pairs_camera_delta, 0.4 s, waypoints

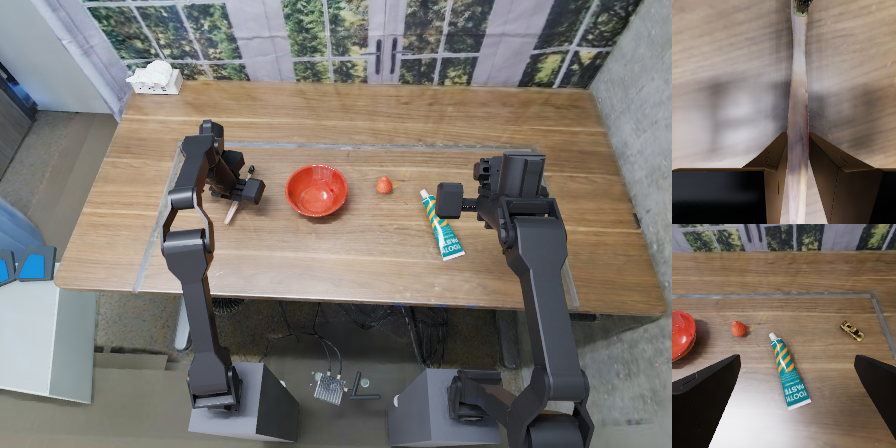R 272 -61 780, 2 -33 94, 100 3 -1, 86. L -265 -69 1087, 12 38 92, 95 21 -21, 12. Camera 934, -1 -49 -87

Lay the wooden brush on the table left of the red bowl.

R: grip=+1 | L: position x=+0 y=+4 z=+7 rotation rx=-0.1 ry=+0.0 rz=+0.1 grip=+21
